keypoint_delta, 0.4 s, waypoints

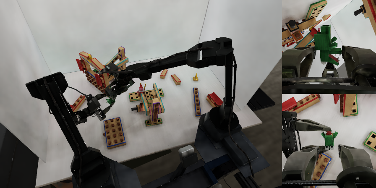R -142 642 543, -43 87 23, 71 17 69, 37. L -174 695 551, 71 16 69, -56 -48 68, 50. Camera 828, -1 76 65, 100 1 0

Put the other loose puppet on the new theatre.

R475540513503504497508500506 L500500498521520473476480529
